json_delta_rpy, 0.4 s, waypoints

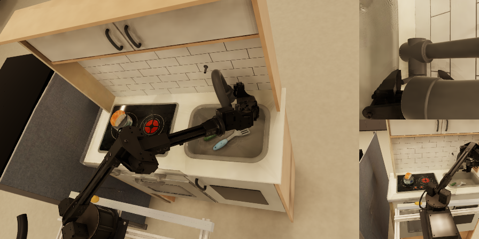R 425 -289 116, 73 34 -59, 63 2 78, 52. Camera 24 -500 767, 39 46 -80, 25 -88 -40

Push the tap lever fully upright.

{"arm": {"position": {"x": 10.1, "y": 1.0, "z": 28.2}, "rotation": {"roll": 0.5, "pitch": -8.8, "yaw": 1.9}}}
